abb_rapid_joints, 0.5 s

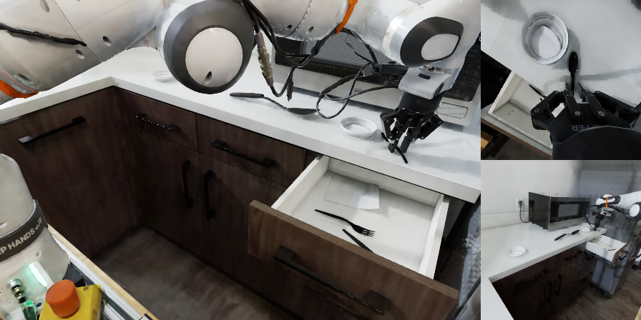R joints -33 66 3 -38 5 107 106, 701 -407 14, 9 9 -99, 64 -77 -2, 25. Camera -54 -506 398, 67 51 -55, 62 -79 1
MoveAbsJ [-33.3,66.0,2.7,-38.3,5.2,106.5,106.4], vmax, fine, tool0;
g_MoveTo 25.2;

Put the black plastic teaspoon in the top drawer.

MoveAbsJ [-33.2,65.8,2.6,-38.9,5.2,107.0,106.3], vmax, fine, tool0;
g_MoveTo 0.0;
